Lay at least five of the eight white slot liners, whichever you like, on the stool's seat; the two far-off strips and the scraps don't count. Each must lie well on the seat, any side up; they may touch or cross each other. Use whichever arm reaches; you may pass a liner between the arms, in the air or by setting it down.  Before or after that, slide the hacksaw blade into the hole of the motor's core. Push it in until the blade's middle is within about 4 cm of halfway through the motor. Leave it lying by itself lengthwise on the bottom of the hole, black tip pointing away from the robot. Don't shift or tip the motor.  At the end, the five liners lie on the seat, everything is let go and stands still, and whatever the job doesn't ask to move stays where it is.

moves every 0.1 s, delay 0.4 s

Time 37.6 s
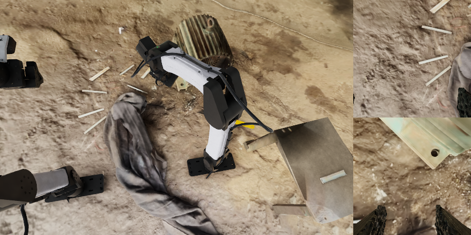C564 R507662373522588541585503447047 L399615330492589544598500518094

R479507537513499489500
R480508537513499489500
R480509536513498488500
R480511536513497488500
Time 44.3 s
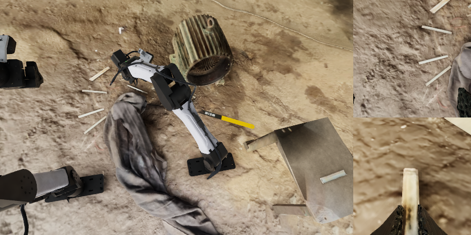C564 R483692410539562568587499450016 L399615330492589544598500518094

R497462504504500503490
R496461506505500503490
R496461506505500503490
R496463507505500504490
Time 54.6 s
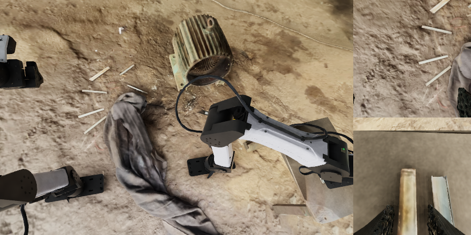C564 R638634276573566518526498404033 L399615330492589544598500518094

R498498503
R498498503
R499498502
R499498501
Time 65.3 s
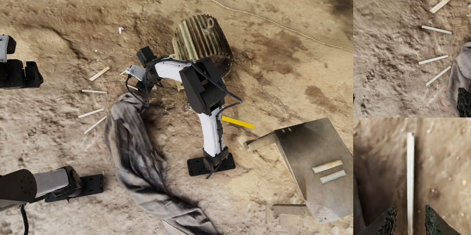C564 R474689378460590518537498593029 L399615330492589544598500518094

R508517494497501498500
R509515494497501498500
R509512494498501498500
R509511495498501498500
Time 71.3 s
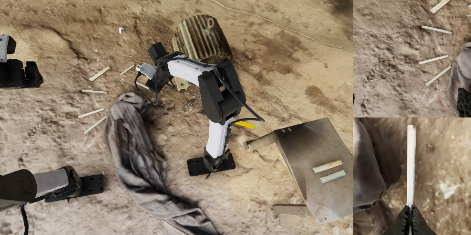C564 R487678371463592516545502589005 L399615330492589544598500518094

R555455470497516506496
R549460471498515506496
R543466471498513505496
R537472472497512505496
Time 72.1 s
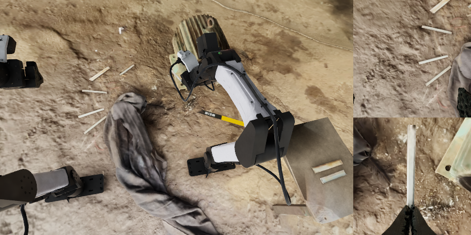C564 R523649362464587534575505566005 L399615330492589544598500518094

R534476470501513503496
R533476471502513503496
R533478470502513502496
R532478471503513501496
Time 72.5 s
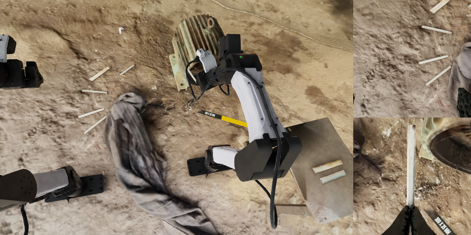C564 R536643357468586540585507553005 L399615330492589544598500518094

R532478470503514500496
R531477470504514500496
R531477470504515499496
R530476471505515498496
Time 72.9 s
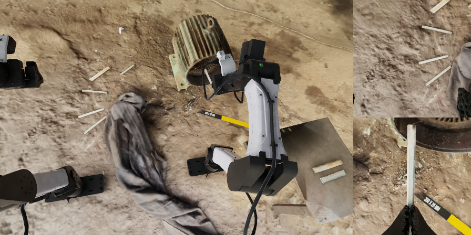C564 R550638351476585547593508535005 L399615330492589544598500518094

R528476471505515496496
R528477471504516496496
R527478471503516495496
R528479471503517494496
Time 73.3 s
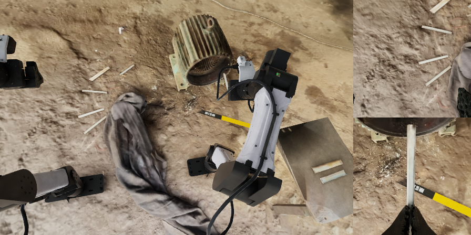C564 R564636344488585551599507513005 L399615330492589544598500518094

R527480470502517494496
R528480469501518493496
R527479469500518493496
R527480469499518493496
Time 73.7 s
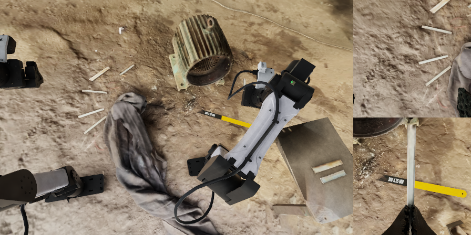C564 R577633336502585552599504490005 L399615330492589544598500518094

R527482468499518493496
R528484468498518494496
R527484468497518495496
R527483468497518495496
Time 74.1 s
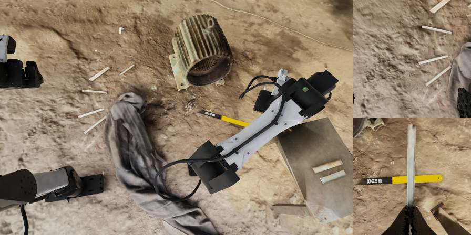C564 R589630327518585550594500466005 L399615330492589544598500518094

R527484467497518496496
R526485466497518497496
R525485466498518497496
R525484467498518496496
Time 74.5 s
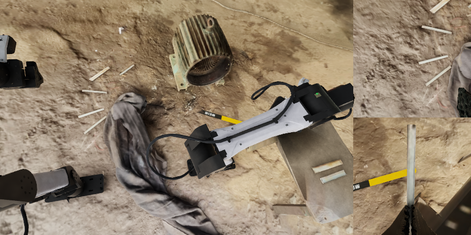C564 R600627316532584543583496445005 L399615330492589544598500518094

R525486466498518496496
R527487466498518497496
R529489466499520497496
R529490467499520497496
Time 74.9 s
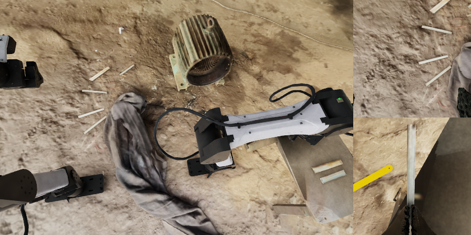C564 R610627305539586532569496427005 L399615330492589544598500518094

R521489477499515496496
R518492481499513497496
R516494483499512497496
R516496482499513498496
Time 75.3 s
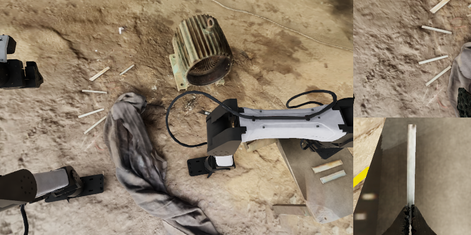C564 R618628294541588522553497415005 L399615330492589544598500518094

R514495485499511497496
R510496489499509497496
R507496492500508498496
R505499494500507499496
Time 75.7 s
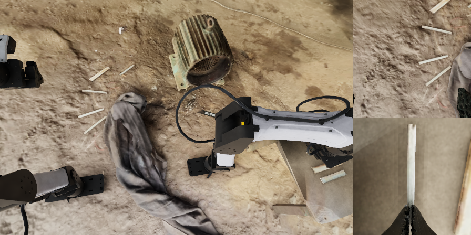C564 R622631288540590517542498409005 L399615330492589544598500518094

R504501495500506500496
R503502495499506500496
R501501496499504500496
R500502496499503499496
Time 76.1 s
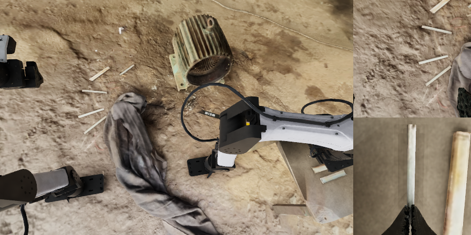C564 R625632285540590514534499406005 L399615330492589544598500518094

R499502497
R499500498499502498520
R497500498499502499520
R496498498499502499515
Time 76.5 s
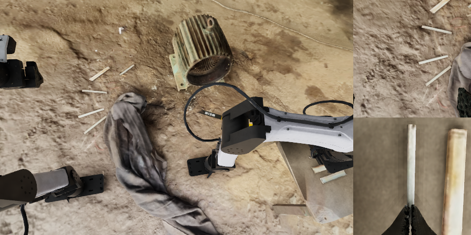C564 R626634284539591512531500405005 L399615330492589544598500518094

R496498498
R496498498
R495498498
R495498498
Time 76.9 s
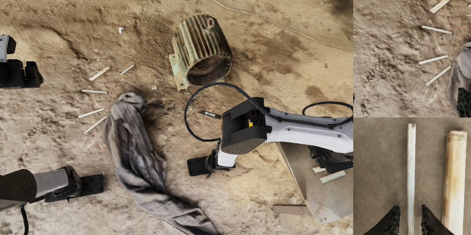C564 R627635284540591512530500405023 L399615330492589544598500518094

R496498498
R496498499
R496498499
R496498499
R496498500
R497498501
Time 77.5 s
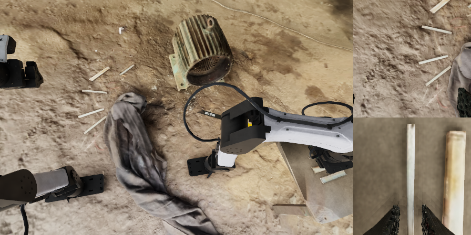C564 R627635284541590512530499405023 L399615330492589544598500518094

R497498501
R498498502
R499498502
R500498502
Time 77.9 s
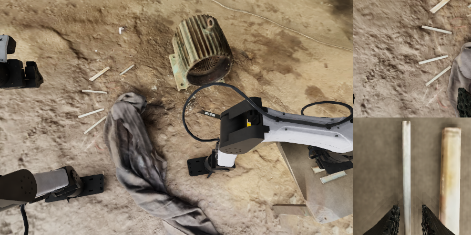C564 R627635283541591510528498404023 L399615330492589544598500518094

R500498501
R500498502
R500498502
R501498501
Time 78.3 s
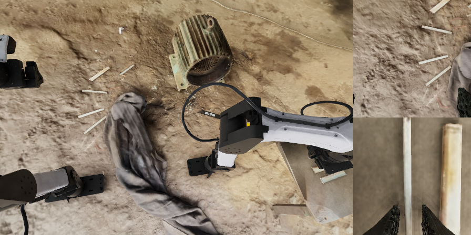C564 R626635283540591510528498404023 L399615330492589544598500518094

R501498501
R502498501
R501498501
R502498501
R502498501
R502498500
R502498500
R502490500
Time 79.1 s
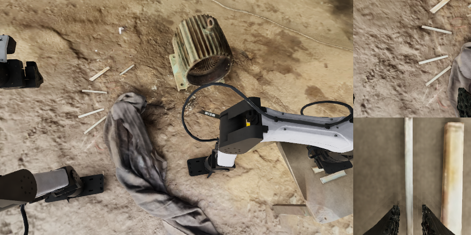C564 R626635284540591510528498404023 L399615330492589544598500518094

R501481500
R496478507500497499500
R488483514499493501500
R478490523499489503500
R472488530498485502500
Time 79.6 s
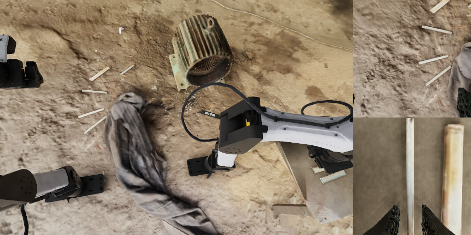C564 R626633284541590511529498404023 L399615330492589544598500518094

R469484531497484500500
R466486531497482499511
R465491529496482500511
R467497526496483502506
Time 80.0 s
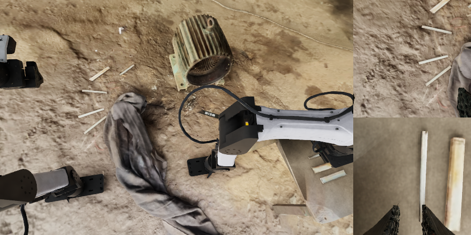C564 R623627288542590513535498406023 L399615330492589544598500518094

R467501524496483503505
R467504523495483503505
R465507523495482503506
R463510521495481503500
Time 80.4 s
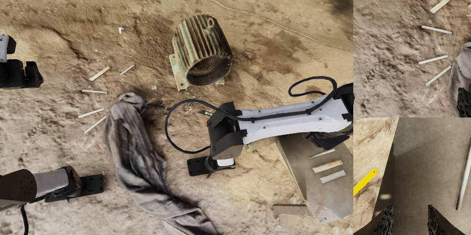C564 R614621300541589521553496415034 L399615330492589544598500518094

R463516518495482505500
R463521517495482506500
R463523517495482507500
R464523517495482507500
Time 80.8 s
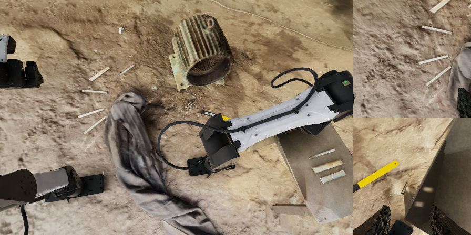C564 R603620311535589529570496429041 L399615330492589544598500518094

R463523516495483507500
R462523515496483508500
R462523513496483508500
R461523513496483508500
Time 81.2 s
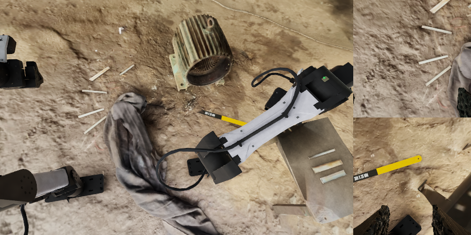C564 R593623318525590534584497445042 L399615330492589544598500518094

R460522514497482509500
R459522514497482509500
R460521514498483509500
R460520515498482508500
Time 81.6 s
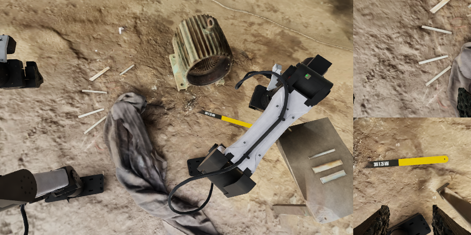C564 R579628326510592537595501469042 L399615330492589544598500518094

R460518516499482508500
R460518517499482508500
R459519517499483508500
R459520517498483508500
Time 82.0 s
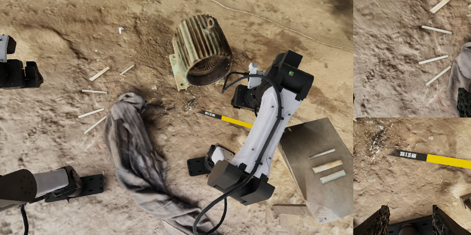C564 R565633330494594534599509492042 L399615330492589544598500518094

R458520517497483507500
R458519517497483507500
R457519516497483506500
R456519515498483506500
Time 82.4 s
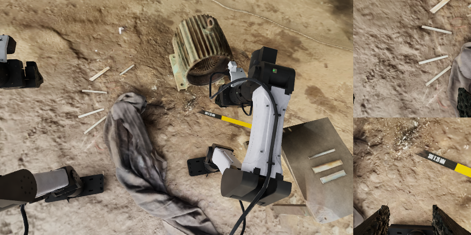C564 R551637333480593531597516516042 L399615330492589544598500518094

R455520513498483506500
R455520512498483505500
R454519512498483505500
R453519511499483504500
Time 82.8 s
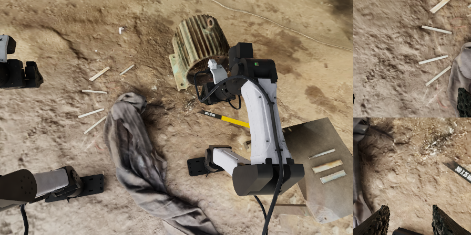C564 R538640337468592523591522536042 L399615330492589544598500518094

R457518510499484504500
R456517509500484504500
R455516509501484504500
R454514509502484504500
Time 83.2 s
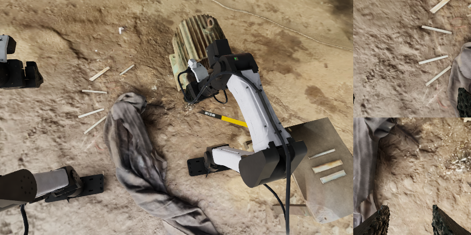C564 R524644340460591515580526554042 L399615330492589544598500518094

R453513510503483505500
R452511511504482505500
R451510511505482506500
R449511510505482506500
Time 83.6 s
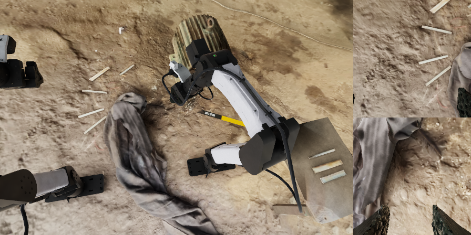C564 R511648340456590505568530567042 L399615330492589544598500518094

R449512509505481506500
R448512508505481506500
R448513507506481506500
R449514506506481506500
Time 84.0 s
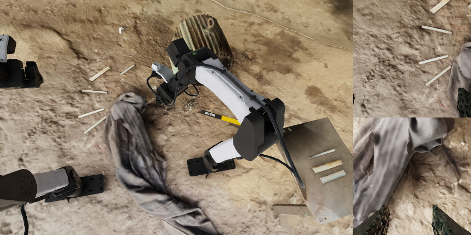C564 R497652342453588498555531578042 L399615330492589544598500518094

R449515505506481506500
R449517505506482506500
R449518504506482506500
R449519503506482506500
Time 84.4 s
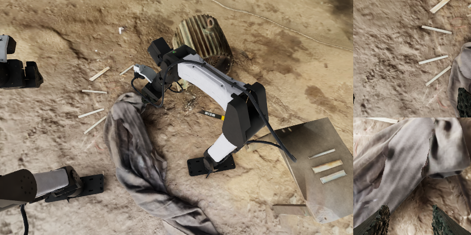C564 R485654343451587493541530586042 L399615330492589544598500518094

R449520503507482507500
R449521503507481507500
R450523502507481507500
R450524502507482507500
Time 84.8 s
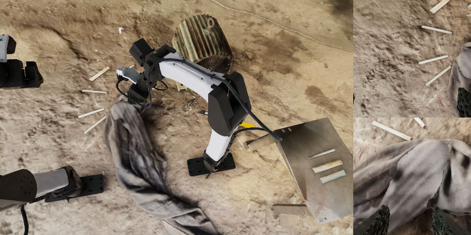C564 R469659344449585488522527594042 L399615330492589544598500518094

R451526500507482507500
R452528499506482507500
R452530499507482508500
R453533498506482508500
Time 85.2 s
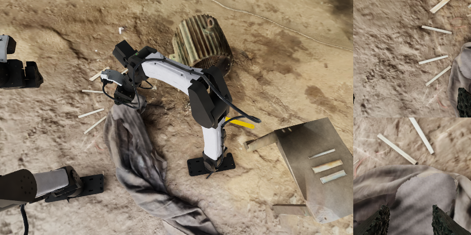C564 R454663345447583484504521598042 L399615330492589544598500518094

R455534497506483507500
R456536497506483507500
R461536496506485507500
R467535495505486507500
